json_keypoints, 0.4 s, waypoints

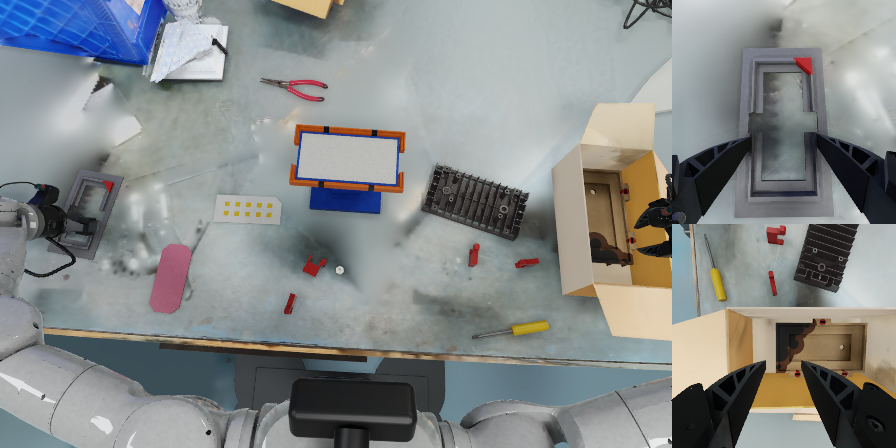R 379 -574 184, 1 16 -99, 100 -2 1, 43. L 405 643 18, 34 -5 -94, -14 -99 0, 89. Camera 99 18 1038, 31 2 -95, 5 -100 0
{"right": {"points": [377.6, -592.8, 302.1, 347.5, -573.0, 183.3, 410.8, -574.1, 184.0]}, "left": {"points": [364.0, 648.4, 130.7, 397.4, 588.9, 18.0, 412.5, 696.5, 18.0]}}

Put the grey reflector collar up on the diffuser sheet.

{"right": {"points": [377.6, -592.6, 302.1, 347.3, -573.0, 183.4, 411.0, -574.0, 184.0]}, "left": {"points": [365.8, 648.7, 129.2, 401.8, 613.7, 16.3, 410.3, 672.5, 16.4]}}
